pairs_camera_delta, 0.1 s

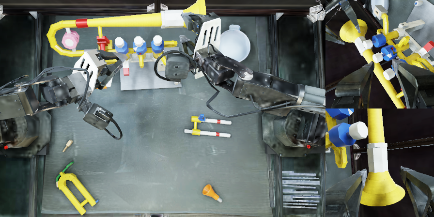R 53 -200 579, -50 -68 54, 3 -63 -78, 52. L -100 -109 556, 68 -40 61, -49 38 79, 29. Camera 857, 2 -8 -100

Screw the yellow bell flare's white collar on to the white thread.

R: position x=+1 y=-6 z=+15 rotation rx=-0.2 ry=+1.0 rz=+0.4 grip=+1 | L: position x=+0 y=+0 z=+0 grip=+1
